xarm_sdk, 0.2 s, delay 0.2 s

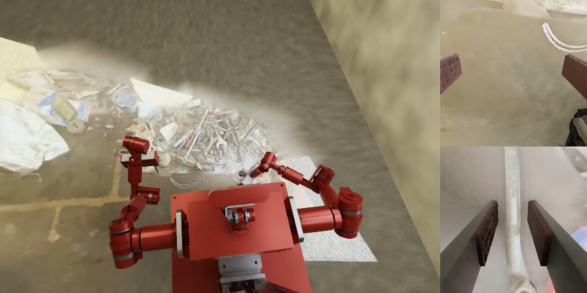R 333 -88 20, 10 33 -94, 72 -68 -16, 26. L 385 410 222, -5 1 -100, -1 -100 -1, 94. Camera -113 49 1395, 45 -3 -89, -11 -99 -2
right.set_servo_cartesian([332.6, -87.6, 20.0, -170.5, -17.8, 43.7])
right.set_gripper_position(238)
left.set_servo_cartesian([385.5, 409.8, 222.2, -179.4, 2.7, -0.6])
left.set_gripper_position(850)

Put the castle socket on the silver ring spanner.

right.set_servo_cartesian([333.9, -87.8, 42.6, -170.9, -17.4, 43.3])
right.set_gripper_position(235)
left.set_servo_cartesian([385.2, 409.9, 222.2, -179.3, 2.8, -0.5])
